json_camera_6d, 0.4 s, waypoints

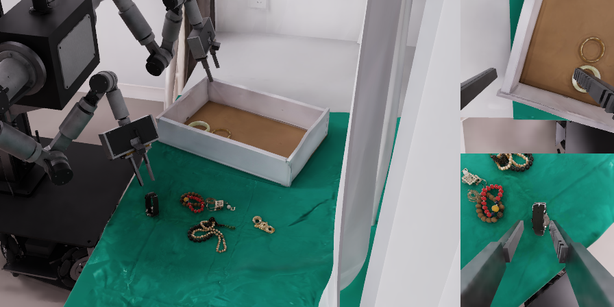R -247 75 1834, 33 93 18, -79 37 -49, 32. L -58 -291 2218, 29 80 52, -21 59 -78, 92. Camera 1275, 0 -80 -61
{"right": {"position": [-0.247, 0.075, 1.834], "rotation": [0.521, -0.016, -0.853, -0.788, 0.374, -0.489], "gripper": 0.032}, "left": {"position": [-0.058, -0.291, 2.218], "rotation": [0.934, -0.119, -0.337, -0.208, 0.585, -0.784], "gripper": 0.092}}

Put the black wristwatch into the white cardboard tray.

{"right": {"position": [-0.234, 0.119, 1.836], "rotation": [0.461, 0.006, -0.887, -0.839, 0.327, -0.434], "gripper": 0.040}, "left": {"position": [-0.058, -0.291, 2.218], "rotation": [0.935, -0.119, -0.335, -0.207, 0.585, -0.784], "gripper": 0.092}}
